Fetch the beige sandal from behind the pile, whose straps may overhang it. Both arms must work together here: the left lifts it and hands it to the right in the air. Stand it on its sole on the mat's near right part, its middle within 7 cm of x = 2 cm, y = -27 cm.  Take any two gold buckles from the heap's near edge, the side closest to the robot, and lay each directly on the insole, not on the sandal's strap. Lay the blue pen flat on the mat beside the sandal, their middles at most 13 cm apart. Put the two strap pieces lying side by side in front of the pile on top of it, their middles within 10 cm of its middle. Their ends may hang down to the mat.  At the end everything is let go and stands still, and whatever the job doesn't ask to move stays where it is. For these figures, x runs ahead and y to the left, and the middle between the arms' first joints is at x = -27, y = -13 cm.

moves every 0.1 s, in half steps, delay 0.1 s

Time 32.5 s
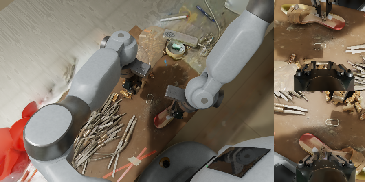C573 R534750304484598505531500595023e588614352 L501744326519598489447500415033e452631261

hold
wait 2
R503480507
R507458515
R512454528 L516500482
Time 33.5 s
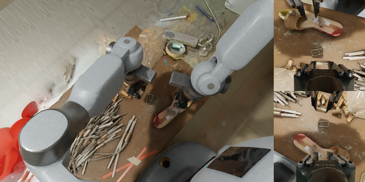C573 R537740312484599505531501595025e599604352 L505744319518598489448500414033e450632258

R519468546 L540500455
R520468547 L540500455
R522472548 L538502454
R524476552 L540502452
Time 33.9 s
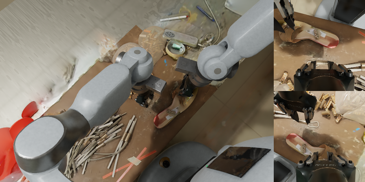C573 R541734321484599504531501595025e611598351 L512743311518598489448500414033e447633255

R525480555 L540502452
R525488558503508502500e538472485 L537502453e493520485
R525492558505512506500e535476486 L538502454e495522484
R528498557506510505500 L535510459
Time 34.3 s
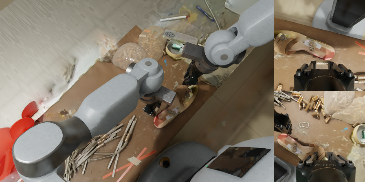C573 R546731331482598506534501594025e621594348 L519744302518598489448500415033e446635253

R528502557505510504500 L529516467
R525506558504510505500 L516526482
R528508557504512505500 L508532489
R528508557504512505500 L504522498502502501514
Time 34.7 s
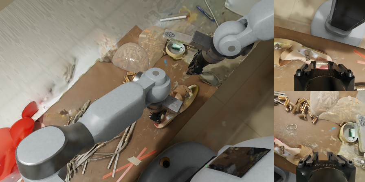C573 R551731342479597510540499592025e628593346 L524747296519598488448500415033e446638252

R526508556504510505500e524496490 L503508500502502501513
R525508558504510505500e521496491 L499478502501500498511e493500490
R528508557505510504500 L494454498e483488485
R528508557506512505500 L488458496501488498500
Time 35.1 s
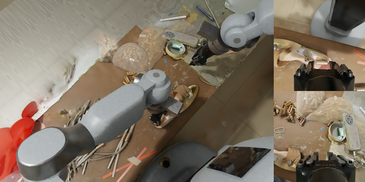C573 R556733353476596514546499589025e634593343 L523746296519598489448500415044e446639251

R528508557504512505500 L486474492501478498500
R527508554504510505500 L479488488500470497500
R528506560506510505500 L479492488501464496500
R527508554504510505500 L478498486501462496500
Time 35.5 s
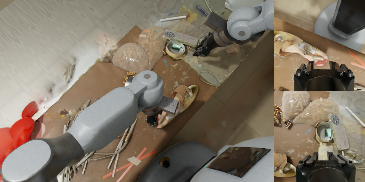C573 R561734364473595518553498585025e640595341 L519741294521597493464501407044e440638243

R528508557504510505500 L476500482501462496500
R528508560504512505500 L475502484502462497500
R528508557504512505500 L473502483502462497500e479524426
R529510555505510504500 L476502482502462494500e482526426
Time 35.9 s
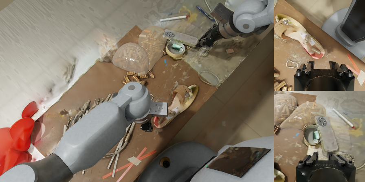C573 R565735375471593523559499581025e644597340 L513741291524597500492502400044e435640231

R530510554505510504500 L475502484502462494500
R530510554504510505500e521524491 L472500485501462496500
R530512554504510505500e521526491 L472500485501462496500
R529510555504512505500 L472502485502462497500
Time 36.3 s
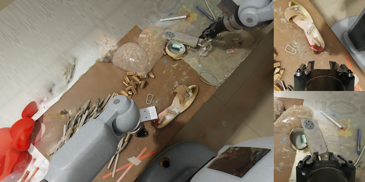C573 R570737385469591527564499577025e646600339 L507741288527596508521502402044e432641218

R526508556505510504500 L461502486502462501500e476380520
R526508556505510504500 L460504481499464502500e485422497
R526508556504510505500 L464506479500464497500
R526510556504510505500e506520499 L467504481501462498500
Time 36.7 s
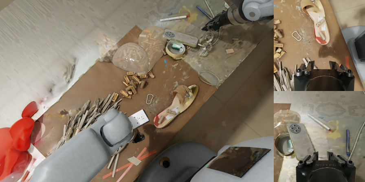C573 R575739396468589532569499572025e648603338 L501741285526595516548502412044e427624217

R528510557504510505500e506522499 L468504482501460498500e491478464
R527512554504510505500 L470500483501464498500
R527514554505510504500 L467502481501462496500
R525518548502506501500 L473504483501462496500
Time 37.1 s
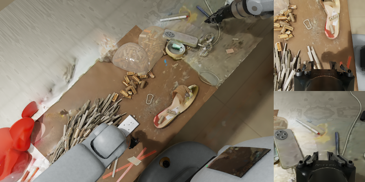C573 R580740407467587536574500567025e647606339 L494742282522595524571502429044e426622208

R520518541 L477504488500466497500e498496469
R513510529 L487502493501478498500e499484494
R511508523e495512504 L485502497503478500500
R508510520e495514504 L486506492501474498500
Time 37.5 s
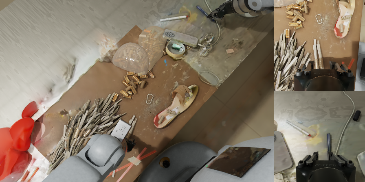C573 R584743414467587537576500566025e644608341 L489742280518594529585500447044e425622202

R507508517 L490506493500482497500
R508508513 L495506496501490498500e498480513
R502508511 L492506501500494500500e497472525
R503508512 L491508496
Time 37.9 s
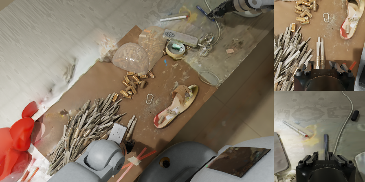C573 R585745417467587537576500565025e643610342 L488743278516594531590499457044e425621200

R500504507 L493506500502498501500
R501502506 L496508502e498480526
R500504507 L496512502e500474537
R503506510 L495512504
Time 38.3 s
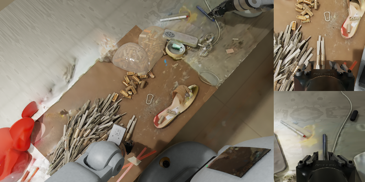C573 R586746418467587537576500565025e642610342 L487744278516594532591499458044e425618203

R503506510 L493514500
R501504506 L496508502
L497506500e501490516
R496500499 Le501490516
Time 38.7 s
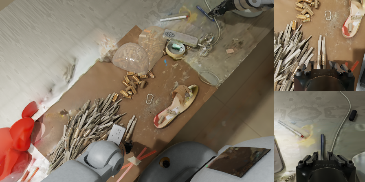C573 R587747420468587537576500565025e641611343 L487746279515594531591499458044e425617206

R496500499 L496502502
L496502502
hold
hold
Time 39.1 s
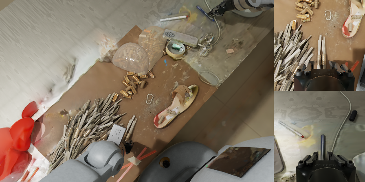C573 R586746420467587537576500566025e641611343 L486746279515594531591499458044e425616208

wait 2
R493518510500504500500 L504514505500504500491
R488538521500506500500 L509528511500508500491
R488542523 L509532509498506499493
R493538520 L504526508e506502539
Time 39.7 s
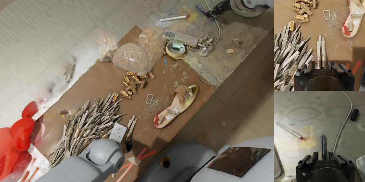C573 R584751422468587538577501564025e637614345 L487749280516594531589499455037e426617212

R499520512 L503524507e506500536
R502506504 L500522507
R502500504500500500475 L499514502499500502463
R502500504500500500475 L500506500500500500463
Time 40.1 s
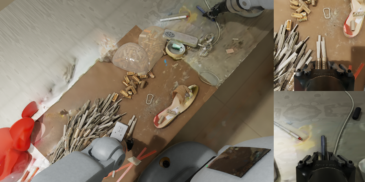C573 R583755423468587538577500564021e633617347 L488754282516594531589499455031e427618217

R503500502501500498484 L501500498500500500474
R502498501500500500489 L501500498500500500477
R500500500500500500489 L501500498500500500477
R500500500500500500489 L501500498500500500477
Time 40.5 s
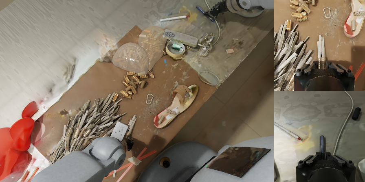C573 R583755424468587538577500564012e633617347 L488754282516594531589499455023e427618218

R497470493 L514486491
R492442487500498500490 L530472482
R490452490e540478482 L528476488
R476458465502492501490e546484477 L514446498e497462493
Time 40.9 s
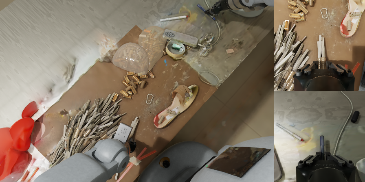C573 R583748422468587538576500564012e637613345 L491752280516594531589500455023e427616216

R464450437500486500490 L502414501e496436478
R453448432498486503490 L502408504
R458454442499488504490 L507424497
R481478464499492502490 L506456499
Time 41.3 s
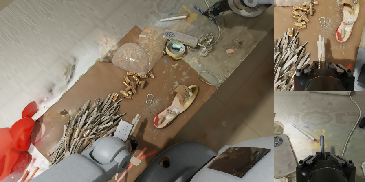C573 R576739412465587535571500571012e645609340 L491737280516594531589500455023e426608213

R493492485 L505482504e502482501
Re508506496 Le501490508
Re508508496
hold
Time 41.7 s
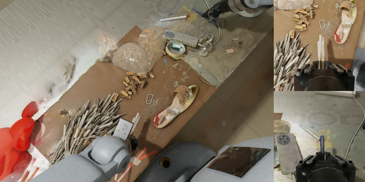C573 R575737410464587534569500572012e648608339 L492733280516594531589500455023e426604211

hold
hold
hold
hold
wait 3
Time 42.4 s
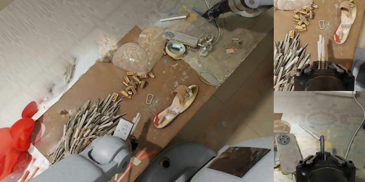C573 R575737409464587534569500572012e649609338 L492733280516594531589500455023e426604211

R490488483500492500490 L490494503
R479476465500486500490 L478488506
R468472455500482503490 L467484511e504462501
R468478452500480503490 L465486511e507456507
R472488450500476500490 L465488514
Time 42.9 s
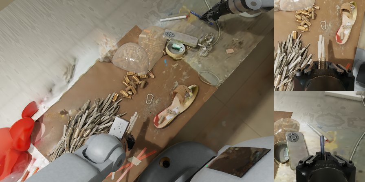C573 R571733403460587531561500579012e651608336 L489731281517594531589499454023e427600210

R470494449500472500490 L465492511
R470502449500472500490e504508498 L462494512499502502490
R470510449497472500490e500510500 L462496512499504502490e509466511
R469512448497472500490 L459498515e512464518
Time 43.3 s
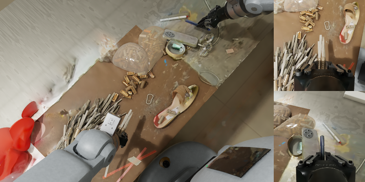C573 R565733393455587522544500590012e652607335 L483729283518594530588498453023e427595210

R471512452500472500490 L459500515500504503490
R469512448500472500490 L460504511502506501490
R473516446498472499490 L461504514
R471516445498472499490 L461504514499504502490e506484512
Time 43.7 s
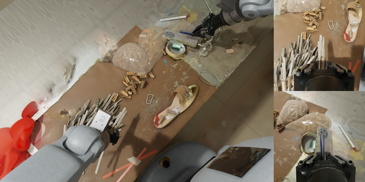C573 R559735383452587513526500597012e650608337 L477729285519594530586499449023e429590212

R471514447500472500490e485508511 L462502515500506503490e508482516
R471516445499470502490e485512511 L458500517500506503490
R469514448499472502490 L460504511500504500490
R469512451498472499490 L459502515502504501490
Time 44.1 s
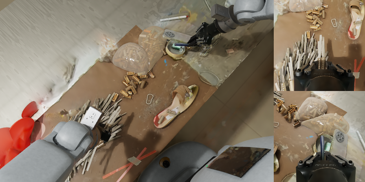C573 R553738372450587502505500600012e647609339 L471729287520594528584498446023e430588214

R469512448498470499490 L461502514500504503490
R471514447500470500490 L462502515500504503490
R474516447500472500490e475512514 L462502515502506501490
R473516446498472499490e475514514 L461504514
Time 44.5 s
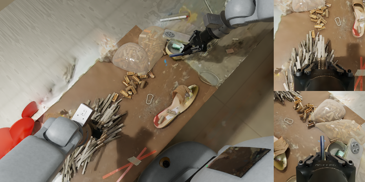C573 R547740362451587492485500599012e641609343 L465729290521594528582499443022e430588215

R467512447497472500490 L461506514500504503490
R467512449500472500490 L467512511499506502490
R471514452500472500490 L471516509500506500490
R470514449500470500490 L475518507
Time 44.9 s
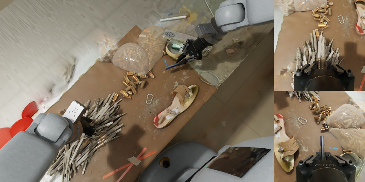C573 R541743351453587482465501594012e634611346 L459731292522594527579499439022e430588217

R472514450500470500490 L482518504
R476518458500474500490e466520513 L489518502
R481524464500478500490e469524509 L492520501
R483528473500490500490 L493520503
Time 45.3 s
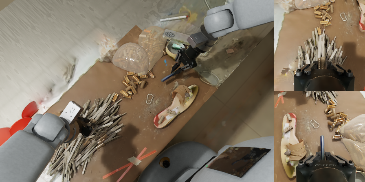C573 R536746342458587473447500585012e627613349 L457734292523594527579499439022e430590219

R486530478 L495518504
R490534483 L495510504500500503518e495514496
R491536486 L495504504500500503519e496510492
R493520493500500500517 L495500504502498501516
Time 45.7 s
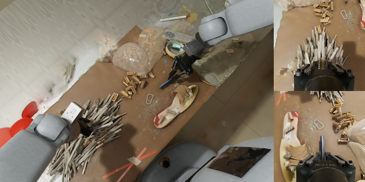C573 R534752337458587472445500584012e622617350 L456737292522594527579499438028e430593220

R497506498500500500517 L494502501500498500505
R498500503500500500514 L496502499
R498500503500500500505
hold
